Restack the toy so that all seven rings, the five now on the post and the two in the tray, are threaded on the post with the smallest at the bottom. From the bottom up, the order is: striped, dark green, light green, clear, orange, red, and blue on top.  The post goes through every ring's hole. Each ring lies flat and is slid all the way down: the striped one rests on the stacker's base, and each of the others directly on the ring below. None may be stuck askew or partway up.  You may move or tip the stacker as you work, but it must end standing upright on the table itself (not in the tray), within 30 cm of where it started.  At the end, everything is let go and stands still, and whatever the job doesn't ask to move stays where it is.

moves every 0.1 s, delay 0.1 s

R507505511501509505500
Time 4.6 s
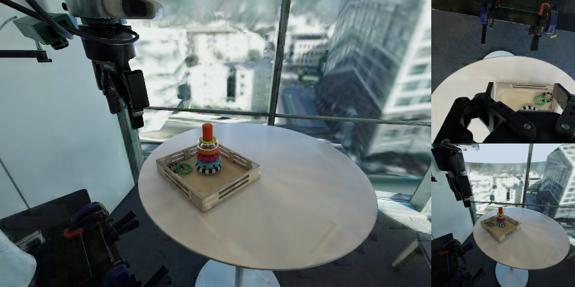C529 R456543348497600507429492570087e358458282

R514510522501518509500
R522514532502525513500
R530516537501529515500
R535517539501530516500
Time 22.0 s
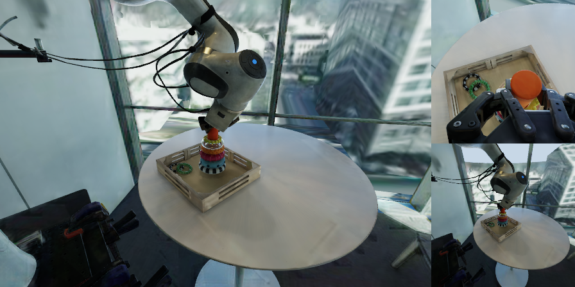C529 R498578425474571566594502534040e428461338

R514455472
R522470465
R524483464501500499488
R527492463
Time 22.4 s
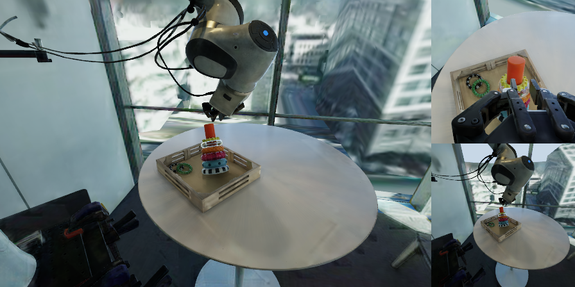C529 R502566418475571566594502534024e424458333

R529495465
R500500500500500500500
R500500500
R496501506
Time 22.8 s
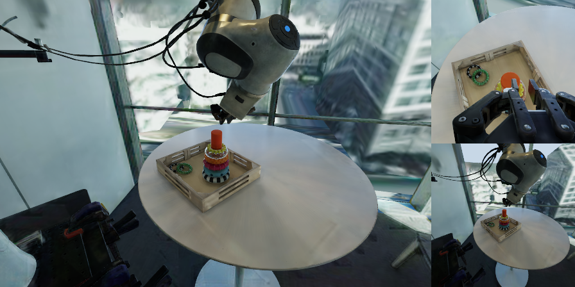C529 R507565409475570566595504532022e426458331

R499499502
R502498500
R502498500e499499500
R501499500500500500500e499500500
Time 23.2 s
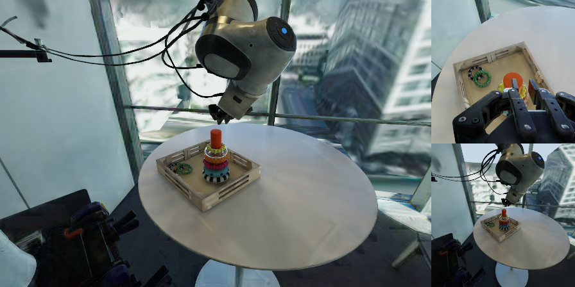C529 R506565411474570566594504533022e426458331

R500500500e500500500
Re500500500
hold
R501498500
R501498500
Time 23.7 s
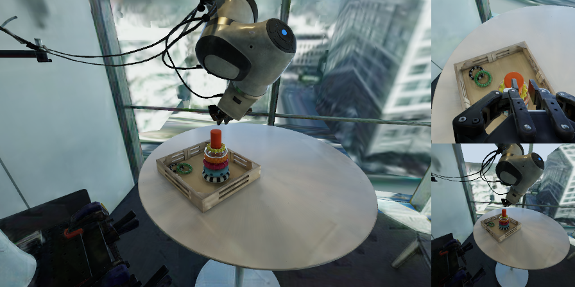C529 R506566411473570566594505533022e426458331

R501498500
R501498500
R501498500
R501498500
R501498500
R501498500
R501498500
R501498500
R501498500
R501498500
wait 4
R506504484499499499540
R511508468498499498540
R514530459495497496540
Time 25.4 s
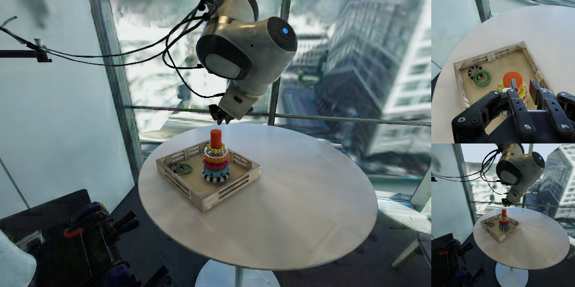C529 R507566408474571565594504534034e427458331

R514551456492494495540
R505572472490492494540
R499586490488492493536
R493580509489492493527
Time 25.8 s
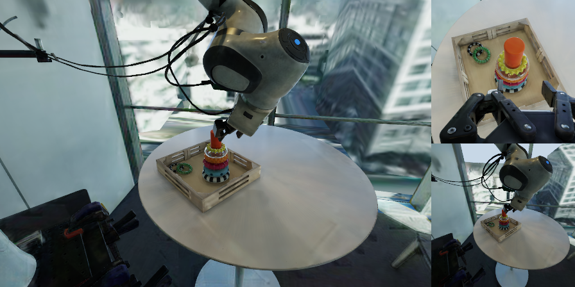C529 R510577398475577559593502538065e430460332

R488568520490493494518
R491543518493495495509
R498522510496497497500
R504509503498499498500
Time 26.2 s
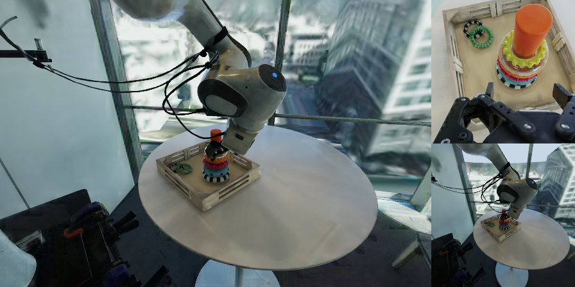C529 R506596402475583550590501544087e434466339

R507503498
R507504497
R505505497
R504505498
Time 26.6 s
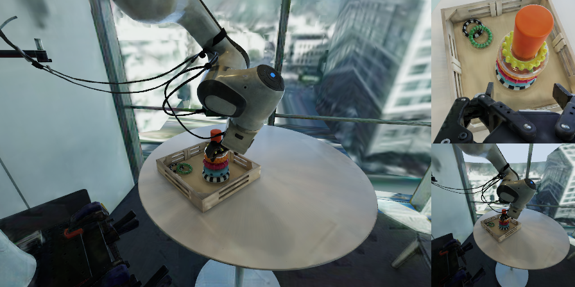C529 R506596403475583550590501544087e435467340

R504505498
R504505498
R504505498
R504505498
R504505498
R503505499
R502504500
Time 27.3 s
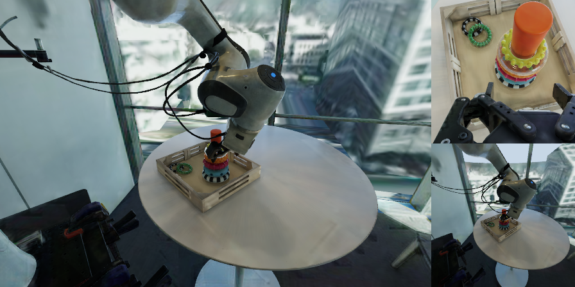C529 R507596402475584549590501544087e435467340

R501503501
hold
hold
hold
